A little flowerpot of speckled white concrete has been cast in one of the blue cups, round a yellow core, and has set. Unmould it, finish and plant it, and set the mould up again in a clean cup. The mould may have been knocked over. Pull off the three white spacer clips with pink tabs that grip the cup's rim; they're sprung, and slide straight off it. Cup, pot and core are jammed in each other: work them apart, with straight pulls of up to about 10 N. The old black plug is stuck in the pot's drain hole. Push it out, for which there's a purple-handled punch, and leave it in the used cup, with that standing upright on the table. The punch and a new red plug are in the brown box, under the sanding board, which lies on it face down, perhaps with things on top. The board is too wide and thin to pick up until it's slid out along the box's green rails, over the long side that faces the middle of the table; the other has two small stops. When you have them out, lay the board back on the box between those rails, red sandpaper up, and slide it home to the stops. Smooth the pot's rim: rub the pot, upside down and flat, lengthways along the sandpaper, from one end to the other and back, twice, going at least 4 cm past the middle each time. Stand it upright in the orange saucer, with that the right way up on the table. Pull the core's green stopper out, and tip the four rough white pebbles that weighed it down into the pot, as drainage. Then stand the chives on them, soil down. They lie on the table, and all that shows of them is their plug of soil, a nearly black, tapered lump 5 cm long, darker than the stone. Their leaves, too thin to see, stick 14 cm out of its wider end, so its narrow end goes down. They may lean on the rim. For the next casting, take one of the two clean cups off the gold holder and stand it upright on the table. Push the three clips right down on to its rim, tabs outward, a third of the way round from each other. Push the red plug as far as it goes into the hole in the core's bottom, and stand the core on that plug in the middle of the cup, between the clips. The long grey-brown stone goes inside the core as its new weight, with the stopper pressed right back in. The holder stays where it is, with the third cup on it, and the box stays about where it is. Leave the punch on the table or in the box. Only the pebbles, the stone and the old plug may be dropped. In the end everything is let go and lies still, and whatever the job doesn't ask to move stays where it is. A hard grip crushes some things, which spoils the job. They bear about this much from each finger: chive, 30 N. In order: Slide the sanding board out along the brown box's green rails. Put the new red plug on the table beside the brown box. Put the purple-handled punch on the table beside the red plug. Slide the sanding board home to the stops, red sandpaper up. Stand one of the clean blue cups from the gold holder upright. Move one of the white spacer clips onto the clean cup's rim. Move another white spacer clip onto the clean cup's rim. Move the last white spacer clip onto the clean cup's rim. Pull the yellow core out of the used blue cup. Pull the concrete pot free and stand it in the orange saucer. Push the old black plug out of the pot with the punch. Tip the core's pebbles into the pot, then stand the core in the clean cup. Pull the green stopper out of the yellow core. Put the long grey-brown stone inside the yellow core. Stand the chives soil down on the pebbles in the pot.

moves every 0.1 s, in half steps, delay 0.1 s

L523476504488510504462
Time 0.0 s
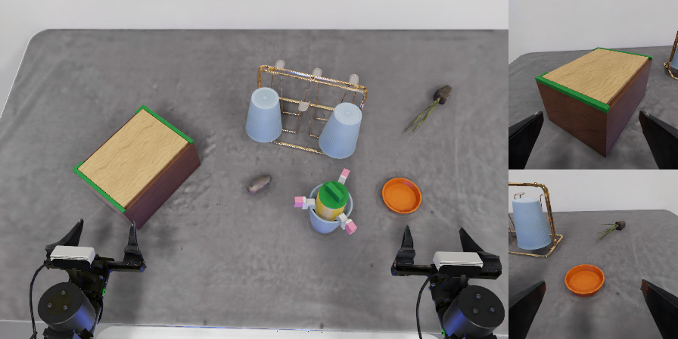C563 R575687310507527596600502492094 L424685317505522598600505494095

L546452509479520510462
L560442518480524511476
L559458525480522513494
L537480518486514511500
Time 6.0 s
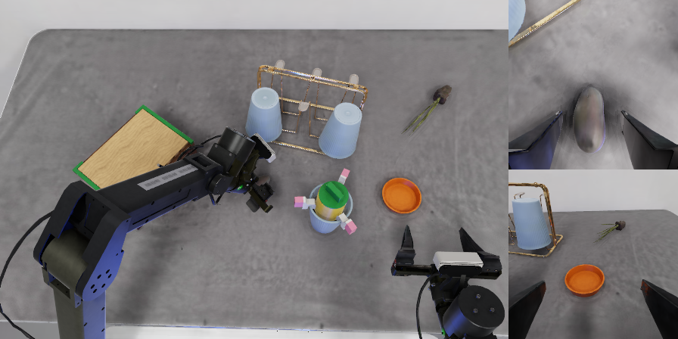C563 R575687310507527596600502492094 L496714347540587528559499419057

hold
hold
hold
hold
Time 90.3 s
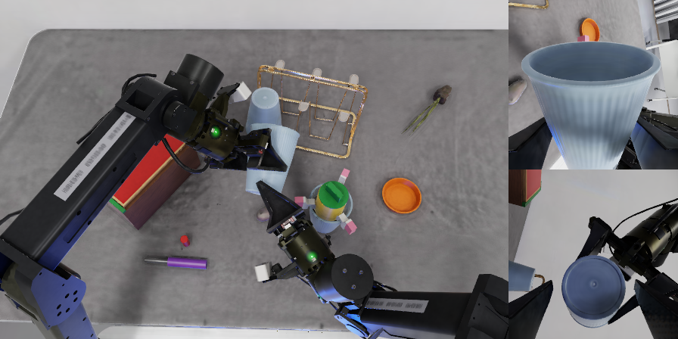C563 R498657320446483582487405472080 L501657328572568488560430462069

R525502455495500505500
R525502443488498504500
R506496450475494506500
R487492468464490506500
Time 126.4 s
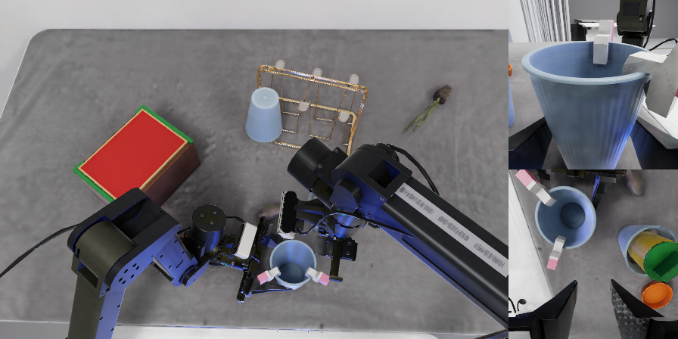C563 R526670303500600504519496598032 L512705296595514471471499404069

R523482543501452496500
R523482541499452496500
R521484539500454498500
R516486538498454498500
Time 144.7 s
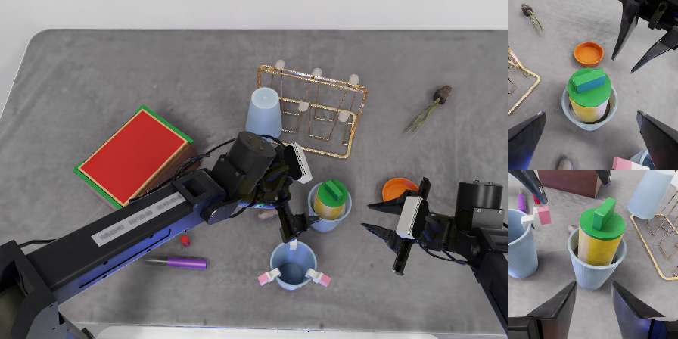C563 R544686317426551543545490589033 L519676323574565517523499403090

R504526497497510521500
R502514502501508518500
R493506505502504514500
R487502506504502510500
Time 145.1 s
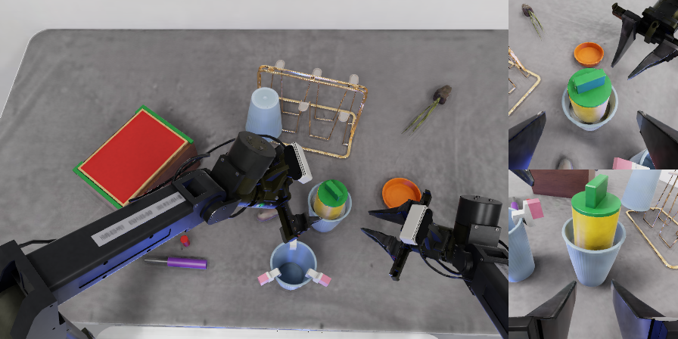C563 R545692316425546547551497586033 L519676323574565517523499403090

R487498504503502508500
R488498504503502508500
R491500506503502506500
R491502506503500506500
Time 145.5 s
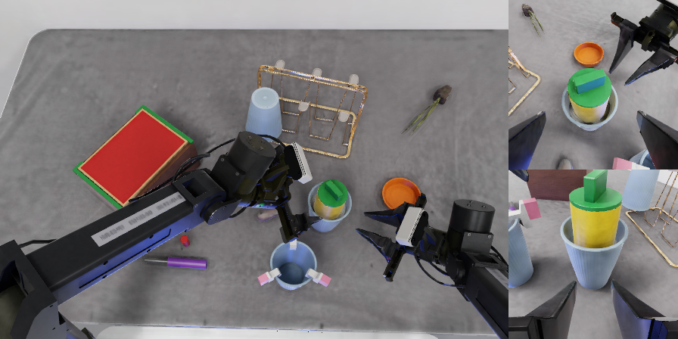C563 R543695317424543548553499585033 L519676323574565517523499403090

R491502506503500506500
R492498503
R494492503
R494490503
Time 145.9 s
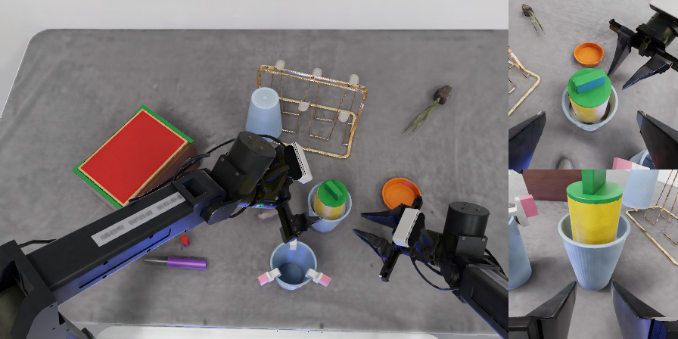C563 R543697317423542549554500584033 L519676323574565517523499403090

R496490501
R496490501
R496490501
R498492500
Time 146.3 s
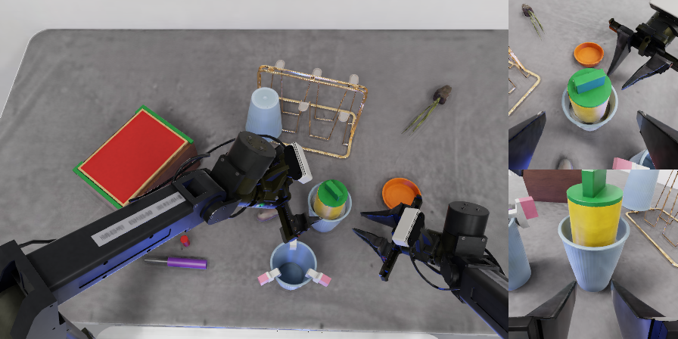C563 R542696317423541549553500585033 L519676323574565517523499403090

R498496500
hold
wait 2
R500498500500500500540 L521518507500500500487
R500498500500500500540 L543534513500500502487
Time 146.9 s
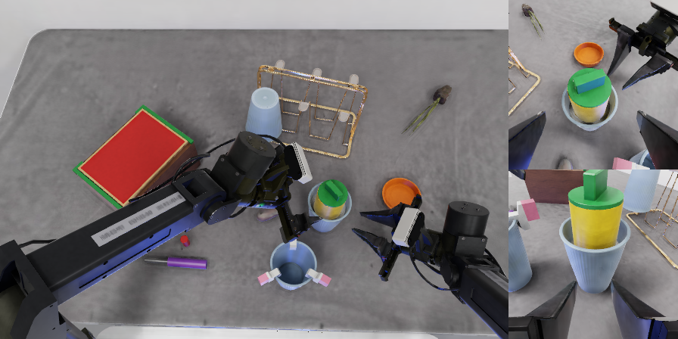C563 R542696317423541549553500585047 L521677324574565517523499403085

R476510516500500500540 L543536513500500502492
R456522528498500500526 L532524509
R463522533500504500513 L522512511
R471518531502506500500 L522512509
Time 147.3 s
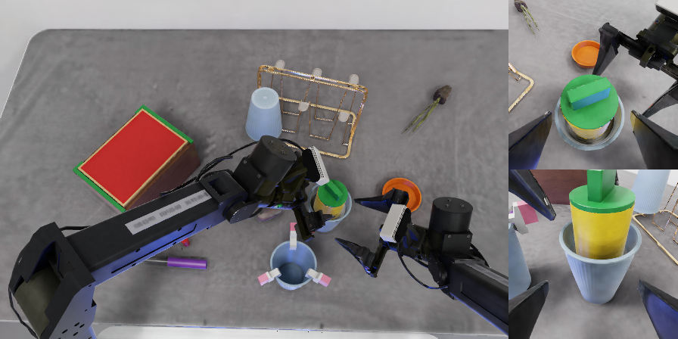C563 R536699321421541547551501586091 L527683325573566517523499403077

R474516527 L519512505
R477514522 L517512503
R485510519 L513508504
R489508518 L509504505
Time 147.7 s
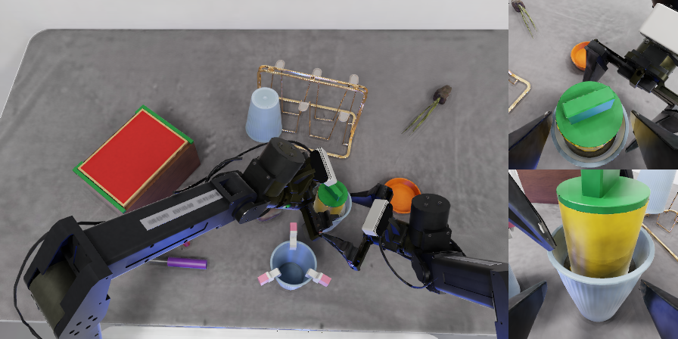C563 R530702324422541547552501585091 L530686326574566517523499403077

R490506516 L503500504
R492506513 L500498502
R492506512
R492508512
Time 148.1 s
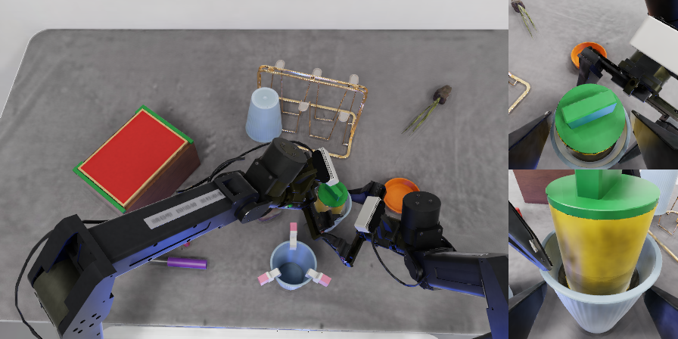C563 R528703326422541547552501585091 L531686326574566517523499403077

R492508512
R498506511
R501502508
R503502506
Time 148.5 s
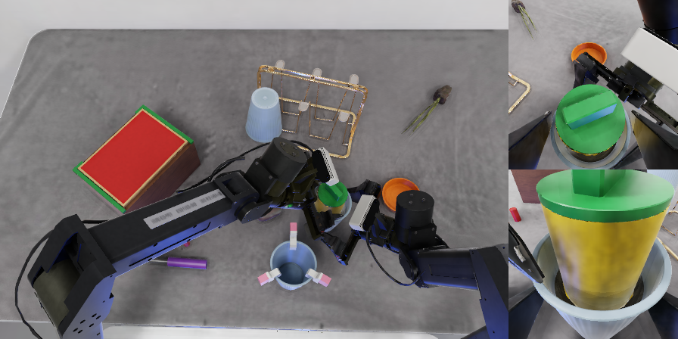C563 R527703327422541547552501585091 L531686326574565517523499403077

R503502504
R503502504
R503502504
R503502504
hold
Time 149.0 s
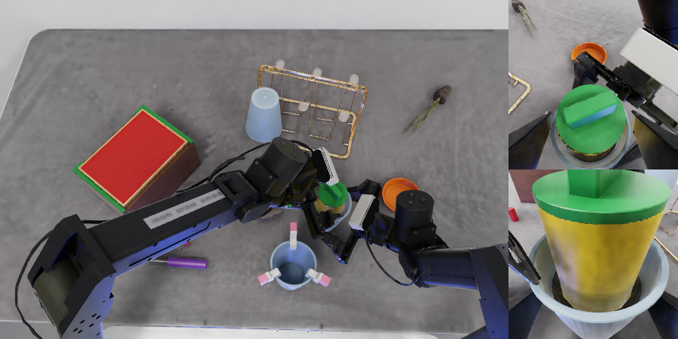C563 R527703327423541548553500585091 L531686326574565517523499403077

hold
hold
hold
R500500500500500500460 L500500500500500500460
R500500500500500500460 L500500500500500500460
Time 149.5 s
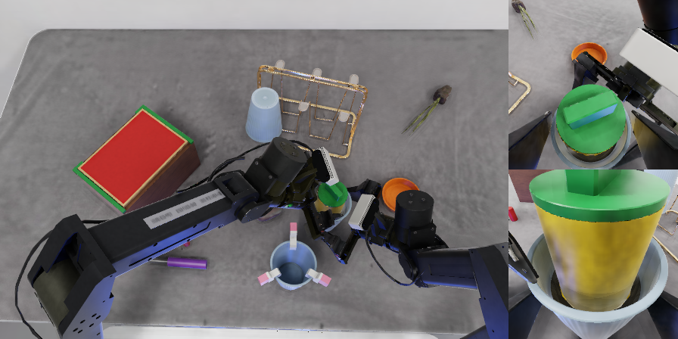C563 R527704327423541548553500585078 L531686326574565517523499403063

R500500500500500500460 L500500500500500500460
R500500500500500500460 L502502500500500500460
R500500500500500500460 L500500500500500500460
R500500500500500500460 L500500500500500500460
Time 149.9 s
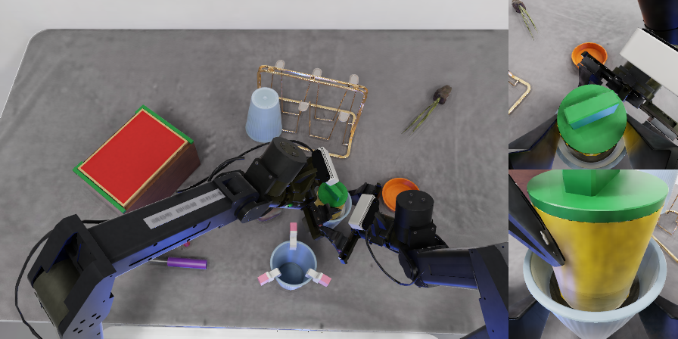C563 R527704327423541549553500585072 L531686326574565517523499403055

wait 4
L500492500
L500484500
L500458500
L502434500
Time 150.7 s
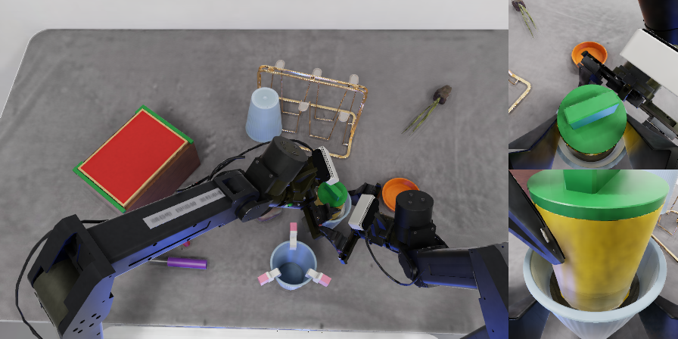C563 R526703327422541548553501585072 L530685326573567517523499403055

R505502503 L504412499
R507506503 L504396499503502493490
L504394497503502493490
L501402496
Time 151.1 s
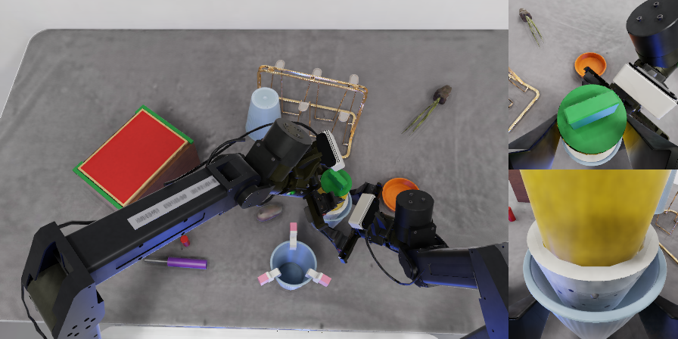C563 R527704328423541549554500584072 L531672327572567517524499403055

L501406494
L501404494
L503436493
L503472495
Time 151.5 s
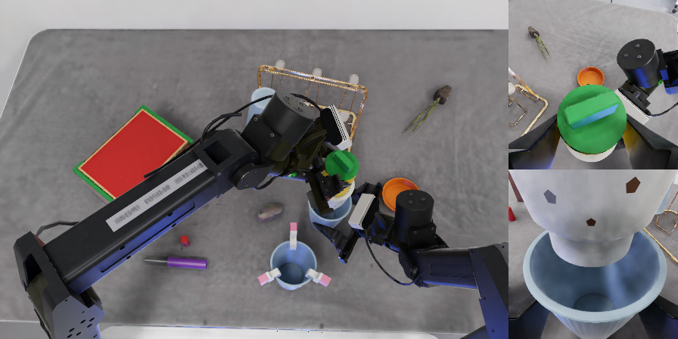C563 R527704328423541549554500584072 L530656327573566518524500403055

L503492495
L506488497
L506482499503500493490
L506480499503500493490
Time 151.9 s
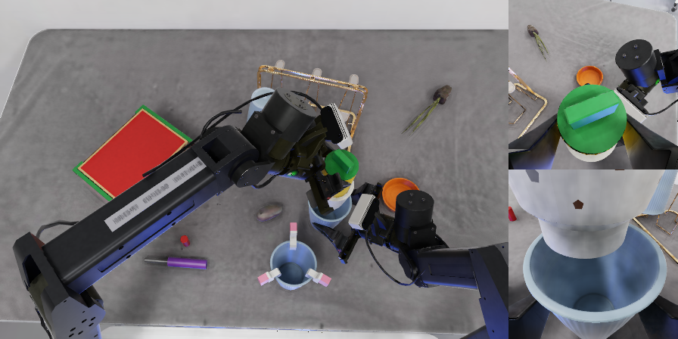C563 R527704327423541549554500584072 L530657326572568517524499403055

L506482501503502493490
L504486499
L502488498
L502490498
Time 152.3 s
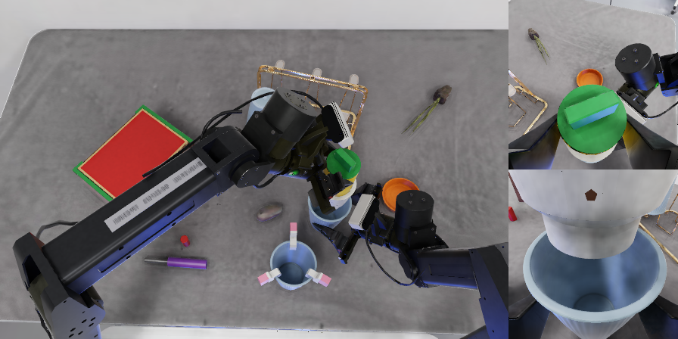C563 R527704327423541549554500584072 L531655326573566517524499403055

L502494500
hold
hold
hold
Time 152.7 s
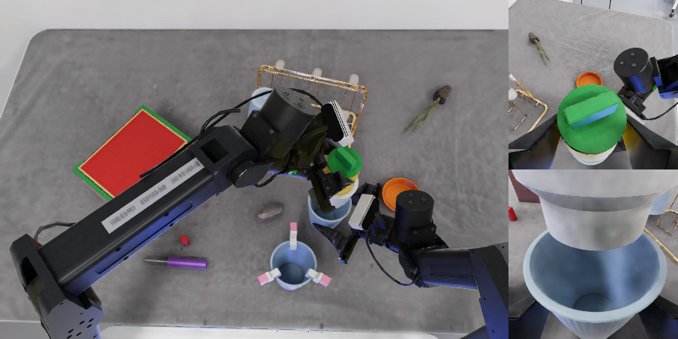C563 R527704327423541549553500585072 L531654326574565517523499403055

hold
R500500500500500500521
R500500500500500500521
R500500500500500500517
hold
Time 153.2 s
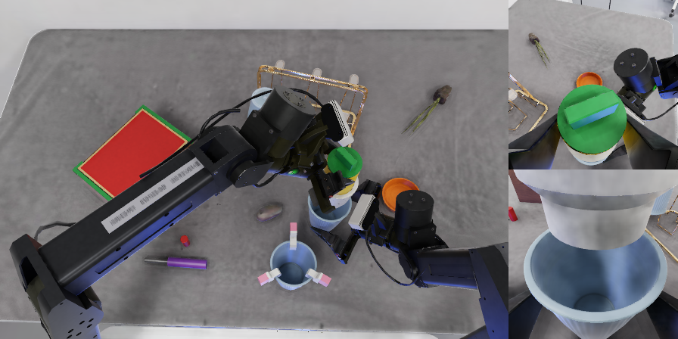C563 R527704327423541549553500585091 L531654326574565517523499403055

hold
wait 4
R524488486
R548476472
R538482475
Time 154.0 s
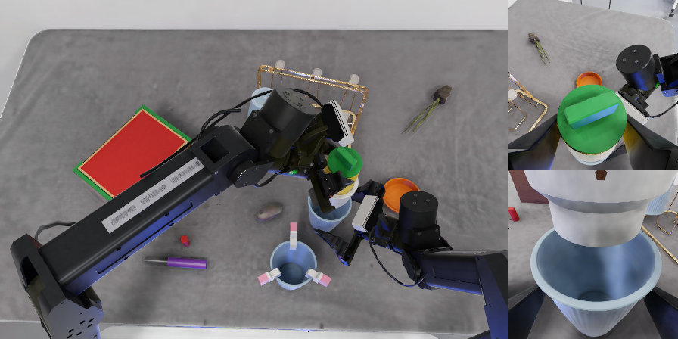C563 R530702326423541549554500584091 L531654326574565517523499403055

R536484470498500502500
R546476462499504504500
R539476467499504504500
R525460469504510512500
